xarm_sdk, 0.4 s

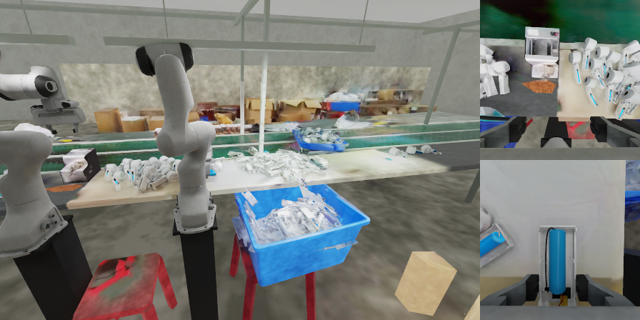R 281 -363 41, -1 0 -100, -100 -1 1, 41. L 336 298 314, 1 -2 -100, 3 -100 2, 78. Camera -804 -339 559, 91 -19 -37, -20 -98 0
right.set_servo_cartesian([280.9, -362.9, 41.1, 179.4, -0.1, -89.4])
right.set_gripper_position(443)
left.set_servo_cartesian([335.9, 298.2, 314.2, 178.6, -0.7, 1.6])
left.set_gripper_position(847)

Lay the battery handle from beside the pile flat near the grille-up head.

right.set_servo_cartesian([277.8, -354.5, 43.8, 179.8, 0.0, -89.8])
right.set_gripper_position(391)
